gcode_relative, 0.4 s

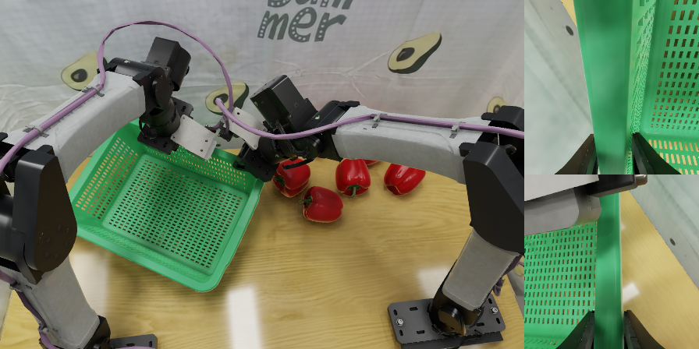R 314 30 136, 29 58 -76, 86 -51 -6, 17. L 388 159 134, 31 -1 -95, -82 50 -27, 21. Camera -103 38 773, 51 -6 -86, -12 -99 0

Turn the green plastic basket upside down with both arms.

T1 G91 G1 X6.4 Y17.0 Z66.1 A-3.3 B-9.6 C8.5 S14.7
T2 G91 G1 X-6.8 Y21.7 Z71.5 A-11.0 B-18.4 C9.6 S0.4
